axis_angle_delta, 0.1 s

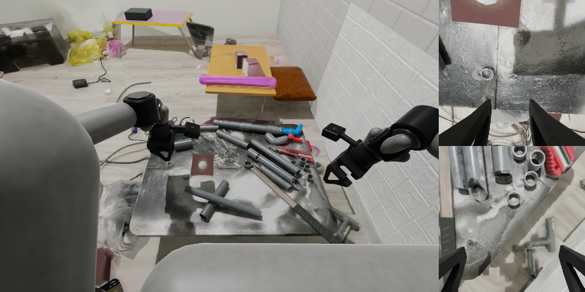R 432 -260 108, 24 21 -95, 65 -76 0, 89. L 498 233 108, 0 -1 -100, -100 -9 0, 36. Base. Camera 63 58 611, 68 2 -73, 1 -100 -2

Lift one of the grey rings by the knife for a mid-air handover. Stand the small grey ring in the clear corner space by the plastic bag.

right position: 0.0 0.0 0.0; rotation: 0.73 0.68 0.07 0.1
left rotation: -0.29 -0.68 0.67 0.1; gripper: 3.6
base: 1.0 -0.1 0.0
